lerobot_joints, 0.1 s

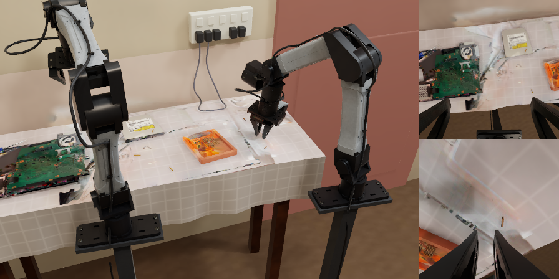R joints 30 98 62 -46 -2 75, 279 -144 47, 11 9 -99, -70 -70 -14, 22. L joints 13 78 98 -84 6 11, 278 354 298, 44 -1 -90, 0 -100 1, 98. Camera -771 248 819, 79 -17 -58, -21 -98 0
{"right_j1.pos": 30.1, "right_j2.pos": 98.1, "right_j3.pos": 62.3, "right_j4.pos": -46.4, "right_j5.pos": -1.7, "right_j6.pos": 74.8, "right_grip.pos": 22, "left_j1.pos": 12.8, "left_j2.pos": 78.2, "left_j3.pos": 97.5, "left_j4.pos": -84.0, "left_j5.pos": 6.3, "left_j6.pos": 11.4, "left_grip.pos": 100}

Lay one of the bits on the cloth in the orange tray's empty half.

{"right_j1.pos": 30.7, "right_j2.pos": 99.0, "right_j3.pos": 62.2, "right_j4.pos": -47.6, "right_j5.pos": -0.3, "right_j6.pos": 76.4, "right_grip.pos": 21, "left_j1.pos": 12.8, "left_j2.pos": 78.2, "left_j3.pos": 97.5, "left_j4.pos": -84.0, "left_j5.pos": 6.3, "left_j6.pos": 11.4, "left_grip.pos": 100}
